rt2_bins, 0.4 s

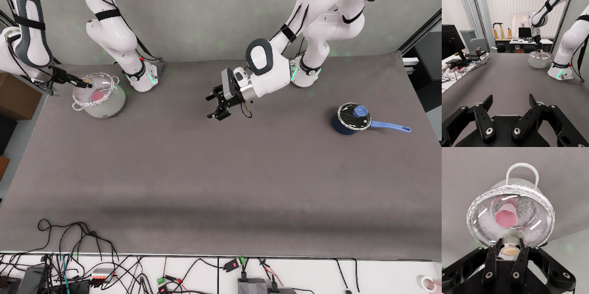R 138 -751 189, -37 27 -89, -57 -82 -2, 48. L 386 -53 297, 8 -86 -50, -100 -9 0, 88. Camera 802 35 935, -35 -4 -94, 0 100 -4

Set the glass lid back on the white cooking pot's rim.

0 128 127 128 128 127 128 234 128 128 128 128 128 128 1
